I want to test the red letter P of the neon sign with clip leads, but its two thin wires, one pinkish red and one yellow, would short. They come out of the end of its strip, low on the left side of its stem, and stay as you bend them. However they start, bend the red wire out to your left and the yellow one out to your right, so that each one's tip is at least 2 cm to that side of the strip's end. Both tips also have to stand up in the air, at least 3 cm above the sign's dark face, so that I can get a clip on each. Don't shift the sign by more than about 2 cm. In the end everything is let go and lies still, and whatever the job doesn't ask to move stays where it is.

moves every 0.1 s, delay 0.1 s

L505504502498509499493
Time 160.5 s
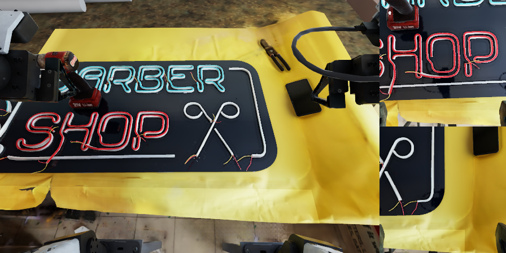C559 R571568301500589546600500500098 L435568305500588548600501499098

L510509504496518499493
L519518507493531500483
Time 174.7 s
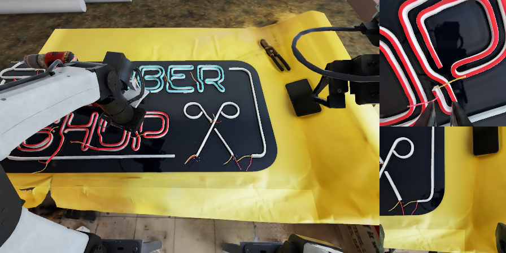C559 R571568301500589546600500500098 L459628320503599513586504449016

L514506497491565503500
L513507496492561504500
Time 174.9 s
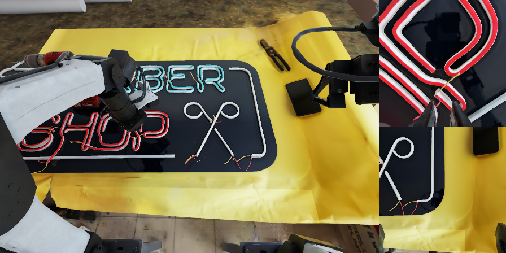C559 R571568301500589546600500500098 L460629321503600507566503425016

L512507496493554503500
L511508497495548504500
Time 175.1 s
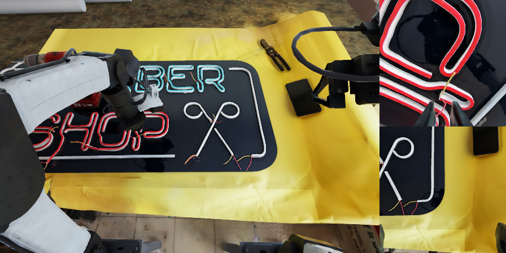C559 R571568301500589546600500500098 L461630321502600503543502410016

L508508498496537502500
L506508499497528502500
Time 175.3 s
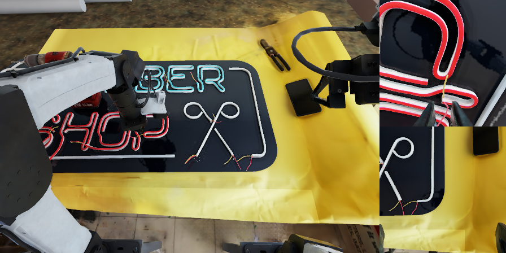C559 R571568301500589546600500500098 L462631320500600501524501403016

L505505500498517500500
L505503500499510499500
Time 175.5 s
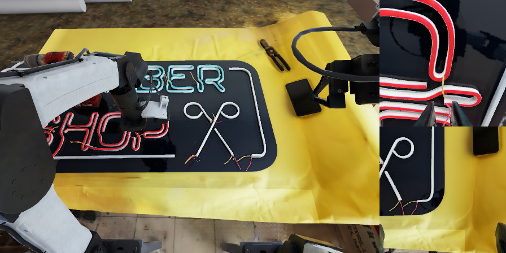C559 R571568301500589546600500500098 L462632320498600500514501401016

L506502501499505498500
L506502501499503497500
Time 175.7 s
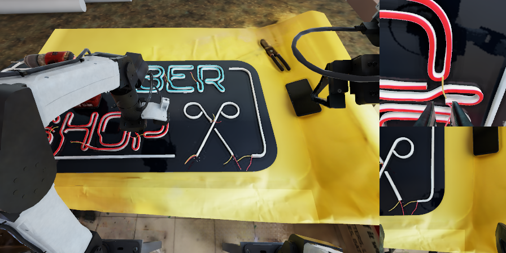C559 R571568301500589546600500500098 L462632320497600500511501401016

L507502500499502497500
L507502500499502497500
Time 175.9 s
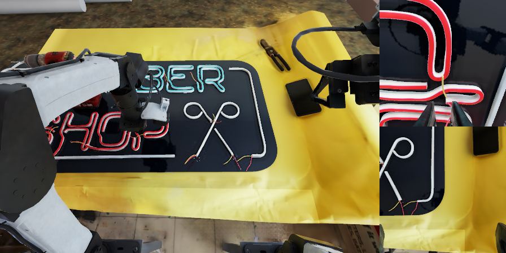C559 R571568301500589546600500500098 L461632320497600500510501401016

L506502500499501497500
L506502500499501497500
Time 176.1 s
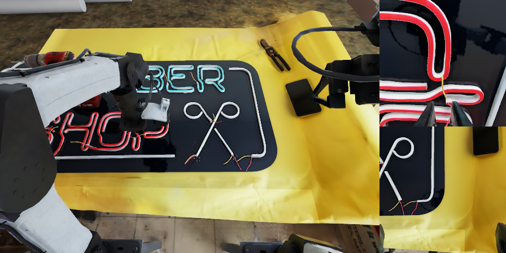C559 R571568301500589546600500500098 L462632320498600500509500400016

L505501501
L503500501
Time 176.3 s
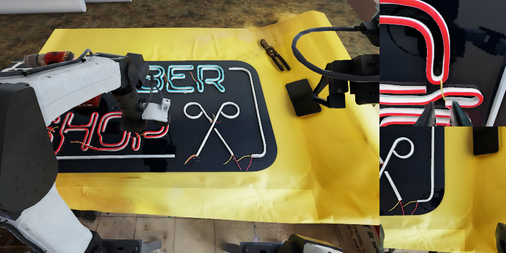C559 R571568301500589546600500500098 L463632320499600499509499400016

L502499501
hold
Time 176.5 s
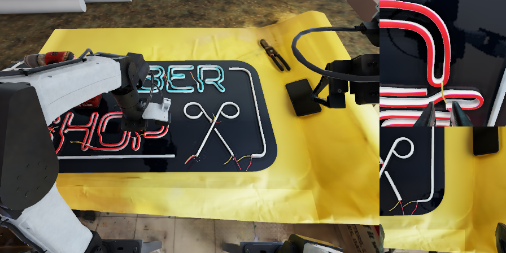C559 R571568301500589546600500500098 L463632320500600499509499400016

hold
hold
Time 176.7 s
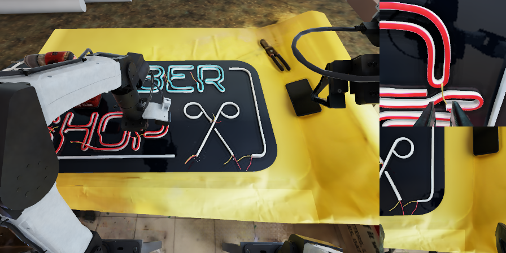C559 R571568301500589546600500500098 L463632320500600500509500400016

hold
L500507500
L501514500
L501519500
L501523499
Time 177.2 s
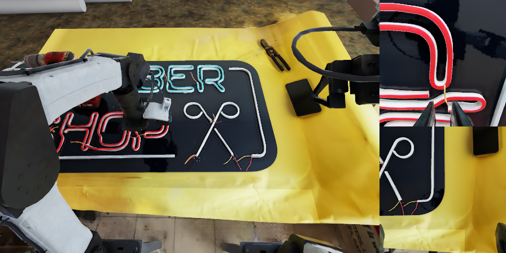C559 R571568301500589546600500500098 L464633321500600500509500400016

L500520497
L499516498
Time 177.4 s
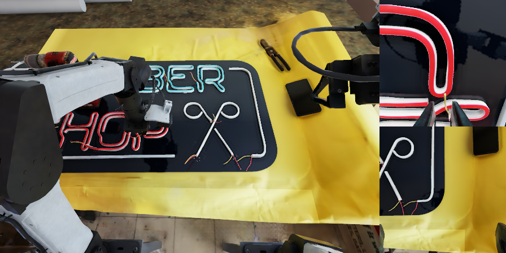C559 R571568301500589546600500500098 L464636321500600500508500400016

L499511498
L499508498
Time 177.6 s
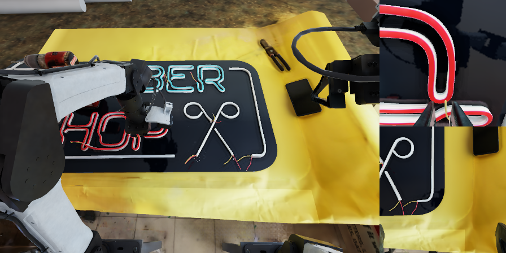C559 R571568301500589546600500500098 L464638321500600500508500400016

L499507496
L498506495
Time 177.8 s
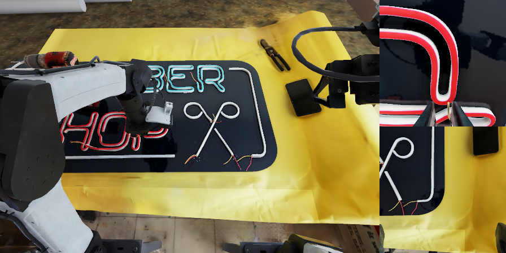C559 R571568301500589546600500500098 L464638322500600501508501400016

L498506495
L498506495
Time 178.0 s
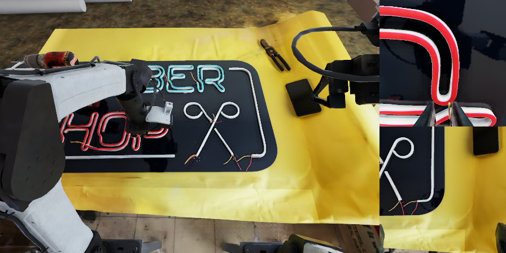C559 R571568301500589546600500500098 L464638322500600501508501400016

L499505496
L499503498
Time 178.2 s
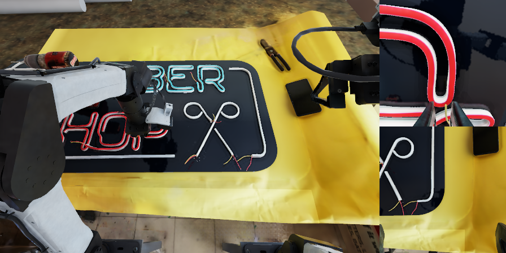C559 R571568301500589546600500500098 L464639321500600500508500400016

L499502499
hold
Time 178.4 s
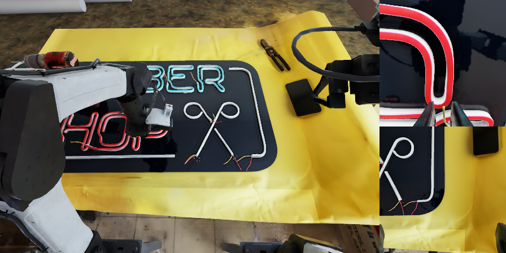C559 R571568301500589546600500500098 L464639321500600500508500400016

hold
hold
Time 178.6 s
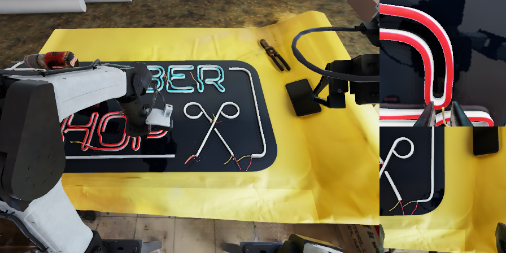C559 R571568301500589546600500500098 L464639320500600500508500400016

hold
L500500500500500500484
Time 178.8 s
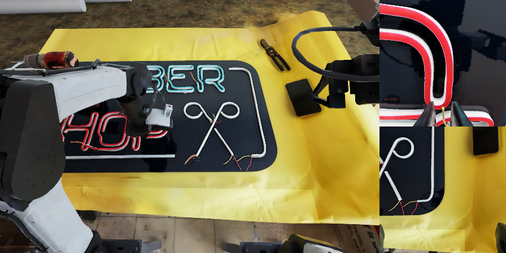C559 R571568301500589546600500500098 L464639320500600500508500400016

L500500500500500500484
hold
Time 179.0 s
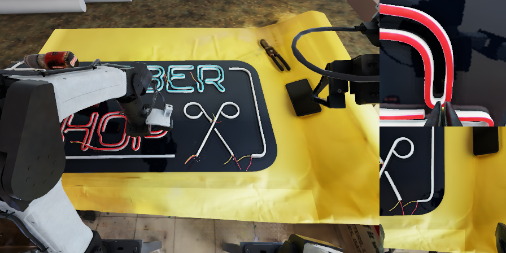C559 R571568301500589546600500500098 L464639320500600500508500400001

hold
hold
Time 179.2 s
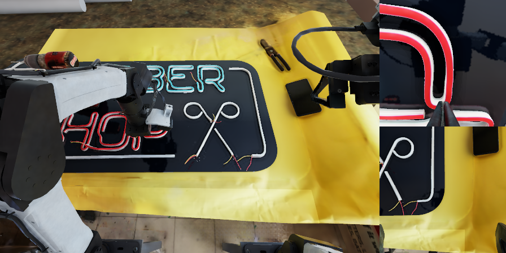C559 R571568301500589546600500500098 L464640320500600499508499400001

hold
L499497499500501495500
L498495499500501490500
L497491498501503481500
L495487498502503474500
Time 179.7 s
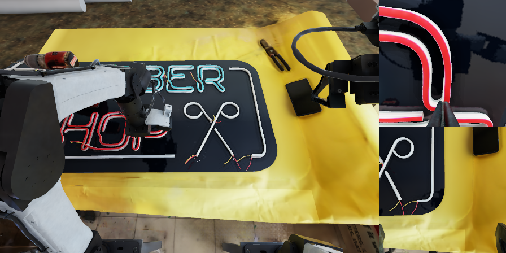C559 R571568301500589546600500500098 L464639320507600499508498400001

L494485497503505471500
L495483497503506470500
